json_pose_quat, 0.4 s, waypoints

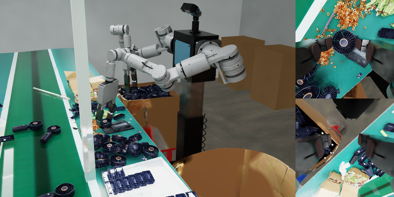R 284 -442 138, -5 5 -100, 72 69 -1, 101. L 588 -47 66, 11 -15 -98, -78 -62 1, 75. Camera 949 1736 879, -32 -88 -34, -94 34 0
{"right": {"position": [0.284, -0.442, 0.138], "rotation": [0.033, -0.393, -0.919, -0.011], "gripper": 0.101}, "left": {"position": [0.588, -0.047, 0.066], "rotation": [0.045, 0.896, -0.434, 0.084], "gripper": 0.075}}

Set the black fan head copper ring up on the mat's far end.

{"right": {"position": [0.285, -0.442, 0.138]}, "left": {"position": [0.586, -0.049, 0.060], "rotation": [0.036, 0.949, -0.300, 0.090], "gripper": 0.074}}
